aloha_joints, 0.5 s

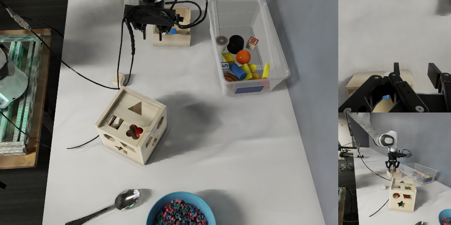R joints 2 3 3 -128 -3 131 -73, 526 40 103, -2 -3 -100, -99 16 1, 47. Camera 530 -640 884, 3 46 -89, 100 -7 0
[0.030, 0.049, 0.057, -2.235, -0.049, 2.282, -1.274, 0.54]

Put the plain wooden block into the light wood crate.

[-0.021, -0.144, -0.007, -2.486, -0.007, 2.361, -1.347, 0.54]
